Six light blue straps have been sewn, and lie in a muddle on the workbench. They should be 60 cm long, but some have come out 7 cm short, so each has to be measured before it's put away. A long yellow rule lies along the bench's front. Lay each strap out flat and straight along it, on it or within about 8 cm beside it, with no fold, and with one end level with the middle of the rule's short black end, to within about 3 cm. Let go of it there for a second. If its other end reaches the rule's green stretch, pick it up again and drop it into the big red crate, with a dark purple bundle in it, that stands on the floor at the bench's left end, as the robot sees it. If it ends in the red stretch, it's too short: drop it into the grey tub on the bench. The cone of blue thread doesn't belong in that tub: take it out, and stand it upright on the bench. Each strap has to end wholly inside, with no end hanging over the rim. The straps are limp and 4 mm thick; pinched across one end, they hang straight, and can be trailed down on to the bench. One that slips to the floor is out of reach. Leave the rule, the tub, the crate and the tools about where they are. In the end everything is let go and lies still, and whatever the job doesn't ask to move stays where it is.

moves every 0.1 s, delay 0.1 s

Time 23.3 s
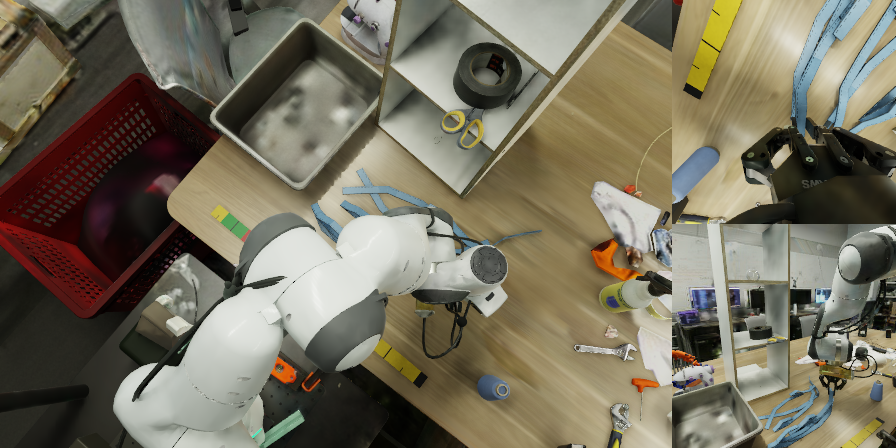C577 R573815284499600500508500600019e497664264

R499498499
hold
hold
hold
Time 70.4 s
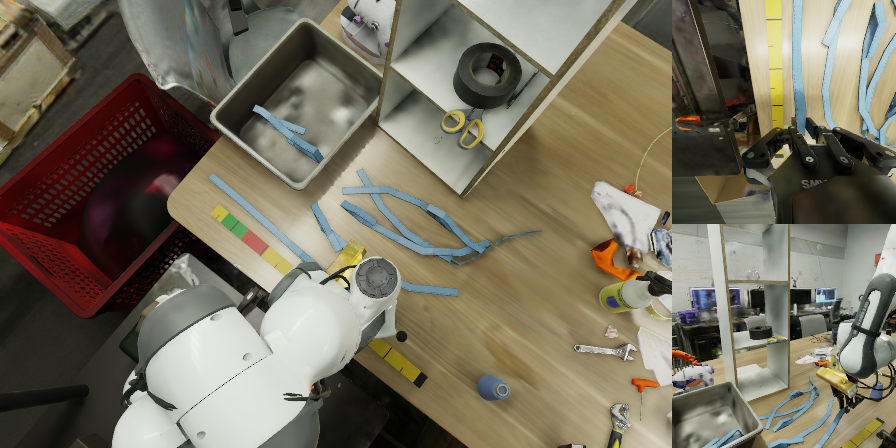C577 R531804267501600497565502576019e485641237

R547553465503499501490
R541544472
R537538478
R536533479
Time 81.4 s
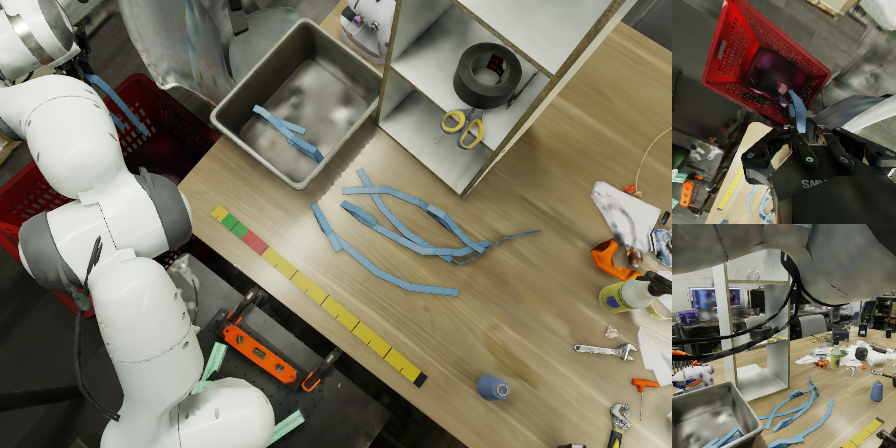C577 R373755391499600499517501599019e429672285

R503499502
hold
hold
hold
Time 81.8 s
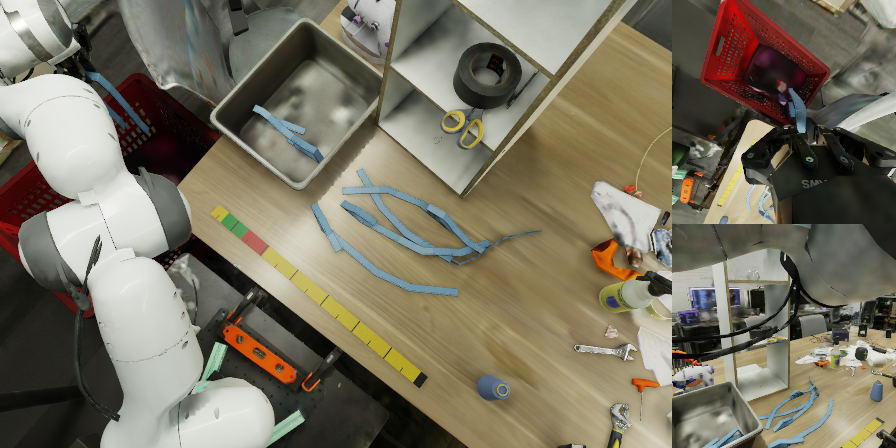C577 R374755391500600499517501599019e428673285

hold
hold
hold
R500499499500500500514
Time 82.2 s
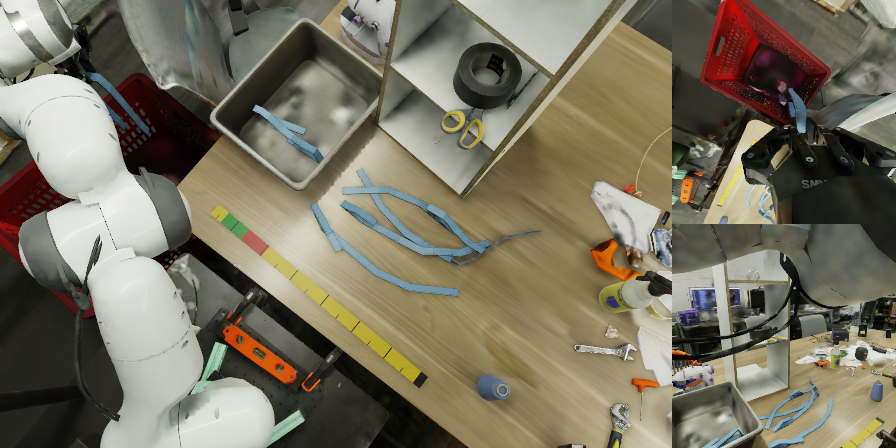C577 R373755391500600499517501599019e428673285

R500499499500500500513
R500499499500500500513
R500499499500500500506
R509500491
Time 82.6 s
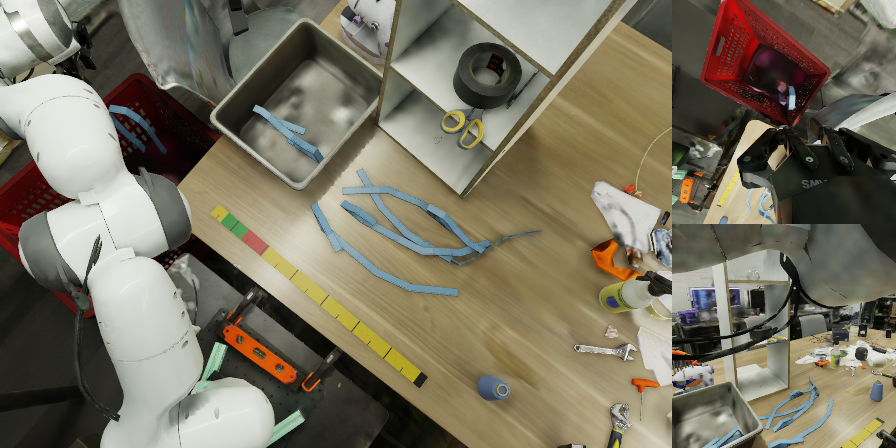C577 R373755391500600499517501599032e429672285

R518500483
R542505471
R562509461
R580513450
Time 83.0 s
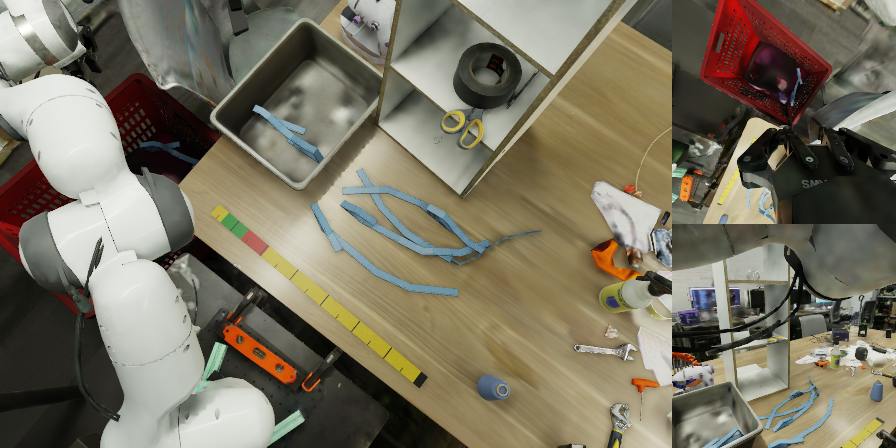C577 R383757388501600500516500599032e434665281

R588514441500499501500
R590515434
R588515431
R586515430
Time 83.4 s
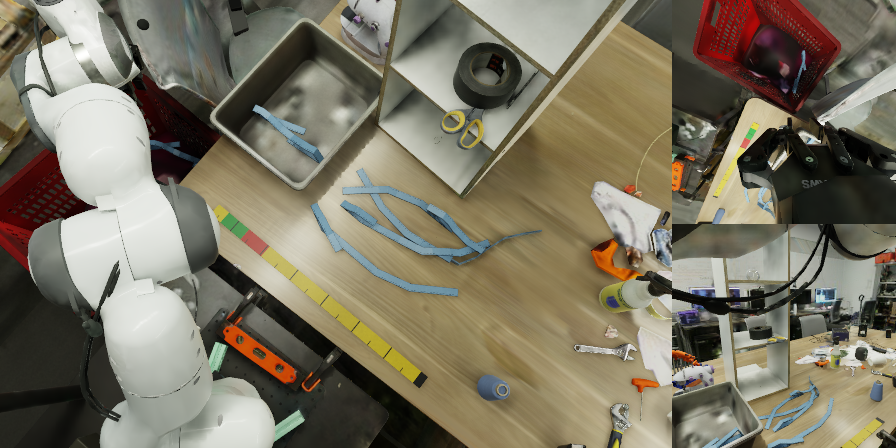C577 R406762379502600499515501599032e444654274

R584515431
R583515432
R582514434
R581514436502500502500
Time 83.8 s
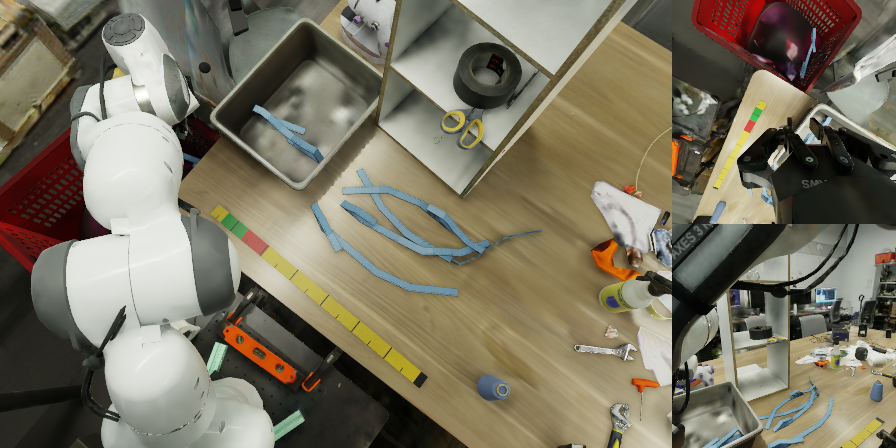C577 R436769362502600498514502599032e452643262

R580514438502500502500
R578514439502500502500
R577514441502501502500
R577514442503501502500
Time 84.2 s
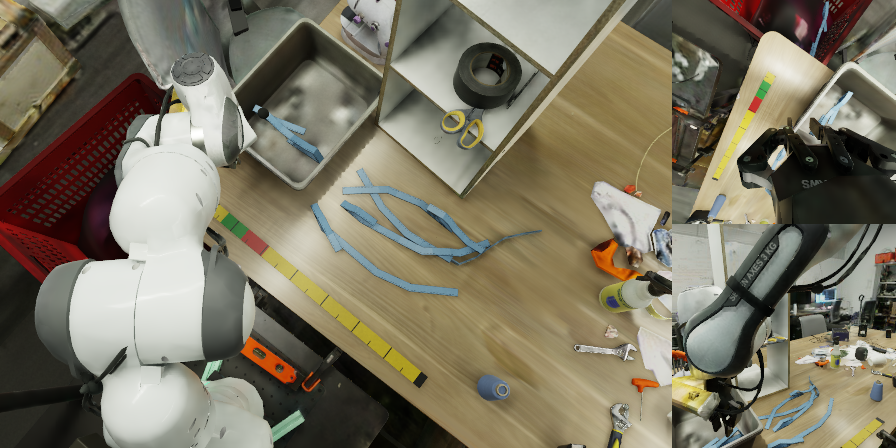C577 R458773349502600497513503599032e457639254

R576514443503501502500
R576514444503500502500
R576514445503500502500
R575514446503500501500
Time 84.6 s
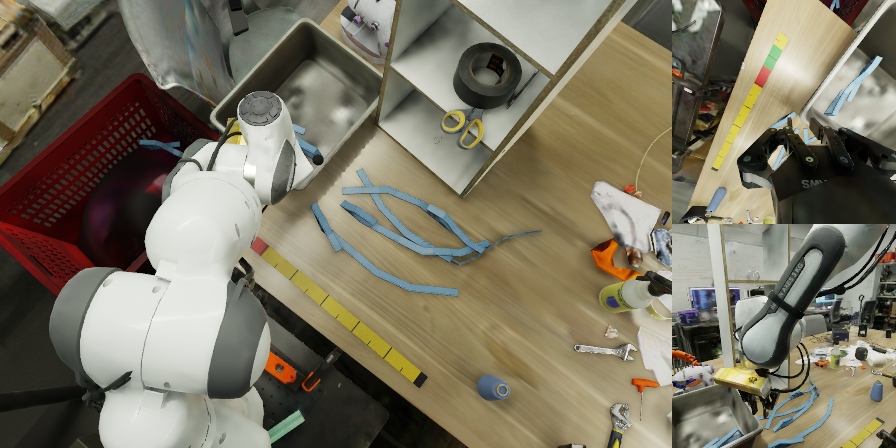C577 R487779333501600497512503599032e463637249

R574514448
R574514449
R573515450
R574518452
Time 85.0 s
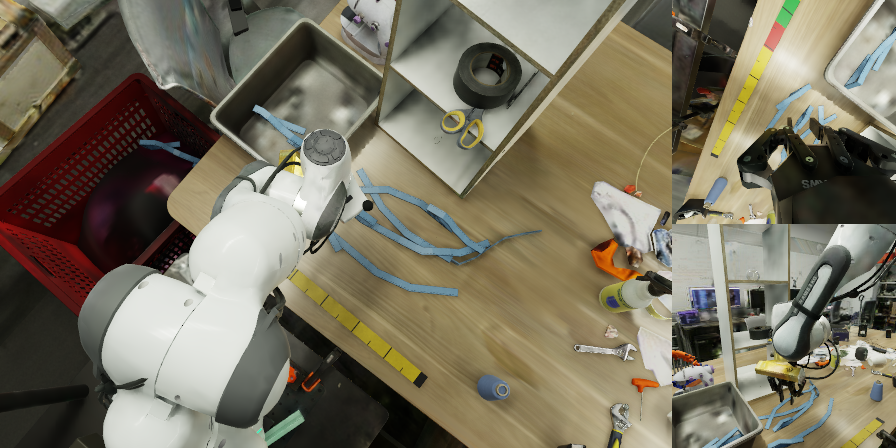C577 R512783318501600498512502599032e469637246

R574521453
R575523455
R576523458502500501500
R578524460
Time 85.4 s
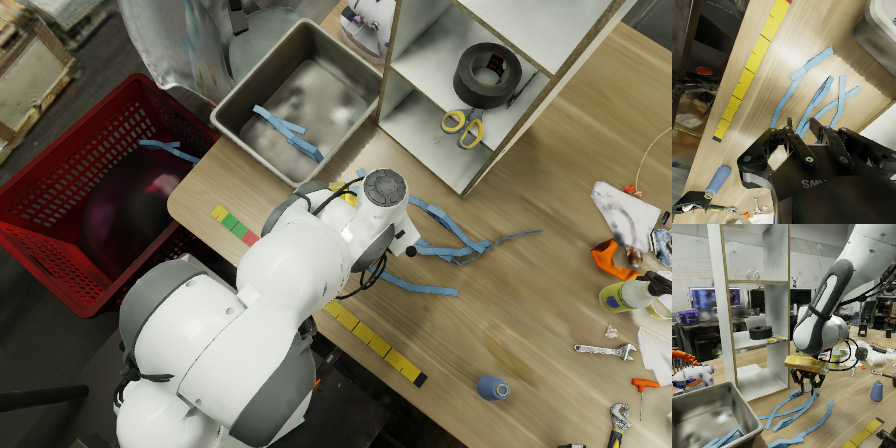C577 R532788305501600498512502599032e477640246

R580524462
R580530463
R579535464
R574543467
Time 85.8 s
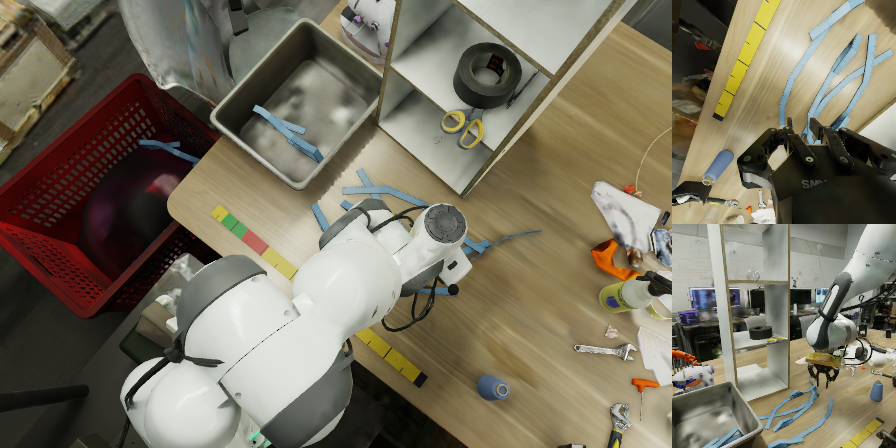C577 R559795290500600498511502599032e490647246

R570549469
R554546478
R541540486
R526529495
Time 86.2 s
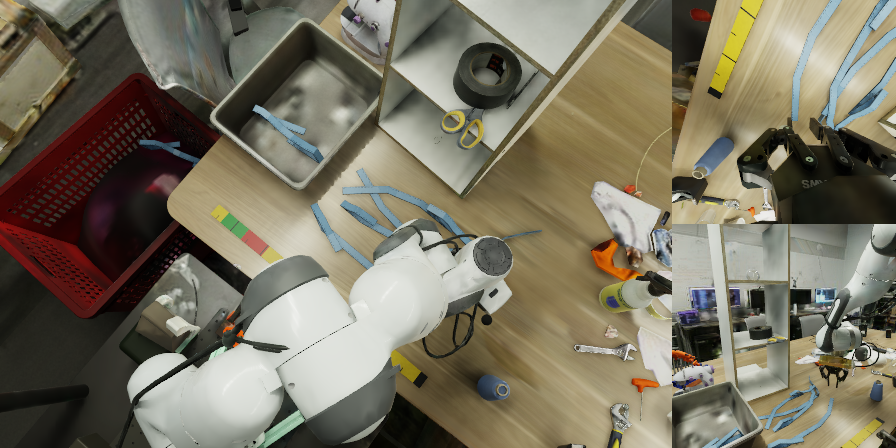C577 R575805281500600497510503599032e501655247

R516519501
R508510504503501500500
R504505504503501500500
R501503502503501500500
